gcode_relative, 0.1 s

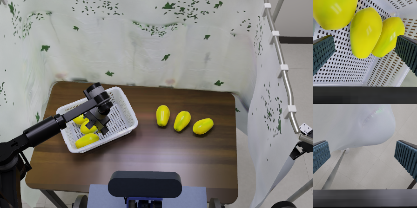R 299 -502 435, 30 -2 -95, 60 -78 20, 84. L 539 290 108, 28 33 -90, 56 70 44, 82. Camera -182 -27 1434, 53 1 -85, 2 -100 0

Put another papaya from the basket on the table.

T2 G91 G1 X0.6 Y1.2 Z-4.3 A0.0 B0.0 C0.0 S84.4
